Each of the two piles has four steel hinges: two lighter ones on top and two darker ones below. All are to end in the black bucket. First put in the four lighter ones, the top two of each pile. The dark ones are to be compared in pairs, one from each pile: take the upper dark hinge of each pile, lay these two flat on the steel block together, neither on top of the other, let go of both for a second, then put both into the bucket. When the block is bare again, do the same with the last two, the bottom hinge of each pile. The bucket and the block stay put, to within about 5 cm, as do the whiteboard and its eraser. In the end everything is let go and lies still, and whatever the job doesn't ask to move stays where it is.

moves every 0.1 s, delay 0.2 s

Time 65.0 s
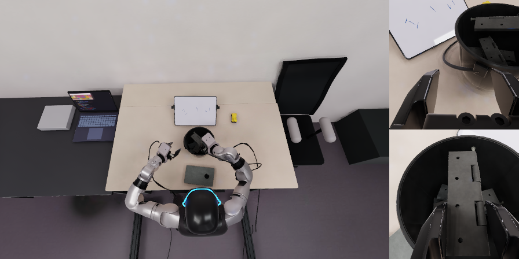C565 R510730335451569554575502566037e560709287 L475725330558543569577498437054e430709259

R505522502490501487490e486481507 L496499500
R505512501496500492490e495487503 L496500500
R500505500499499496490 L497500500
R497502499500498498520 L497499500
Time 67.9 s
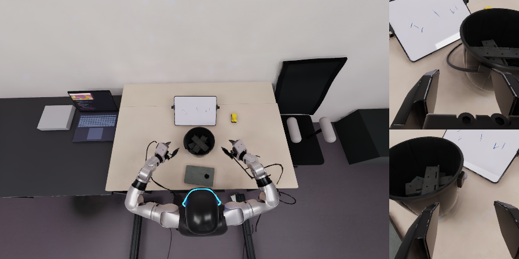C565 R543724331440543567575503566055e584707259 L473723330558541571577499437054e429710258

R504499500
R502499500
hold
hold
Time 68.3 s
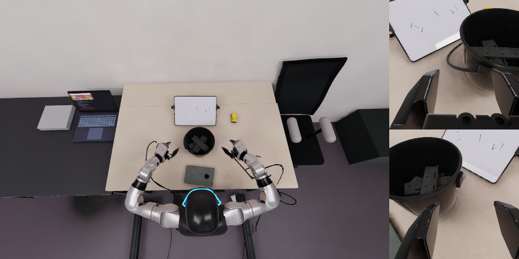C565 R543723331440542568576502565055e584706258 L473723330558541571577499437054e429710258

hold
hold
hold
hold
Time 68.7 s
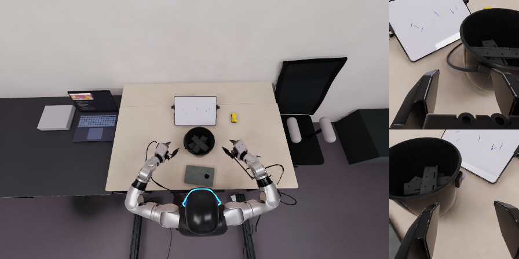C565 R544723331440542568576502565055e584706258 L473723330558541571577499437054e429710258

hold
hold
hold
hold
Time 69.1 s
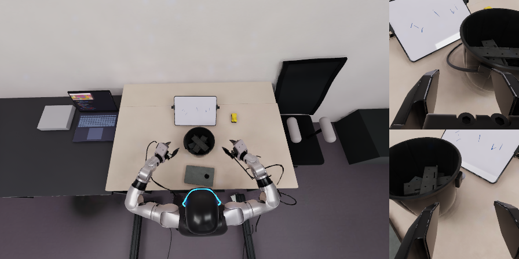C565 R544723331440542568576502565055e584706258 L473723330558541571577499437054e429710258

hold
hold
hold
hold
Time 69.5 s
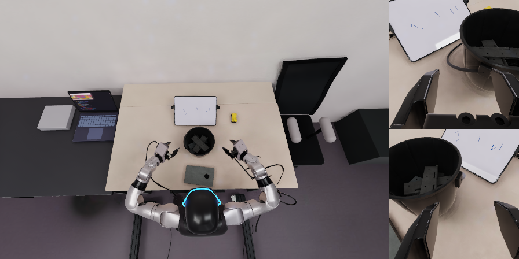C565 R544723331440542568576502565055e584706258 L473723330558541571577499437054e429710258

done
